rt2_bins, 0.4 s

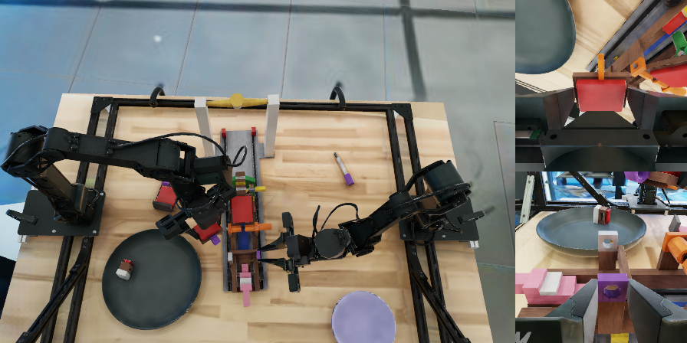R -117 -30 95, -7 96 -25, 100 7 0, 20. L -66 104 156, -42 -25 -87, 61 -79 -6, 59. Camera -307 -1 1037, 40 -1 -92, 1 -100 2

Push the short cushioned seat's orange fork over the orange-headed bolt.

0 128 128 128 128 128 128 255 118 117 128 126 131 115 200
